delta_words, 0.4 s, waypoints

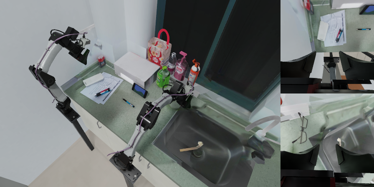R 346 1027 695, 82 55 14, 36 -31 -88, 60. L -420 804 925, 31 87 39, 76 3 -65, 87. Camera 1312, 0 79 61, 100 0 0

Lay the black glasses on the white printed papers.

R left 22 up 42 away 76 tipaway 7 ccw 2 tipright 11 close 1 L right 0 open 1
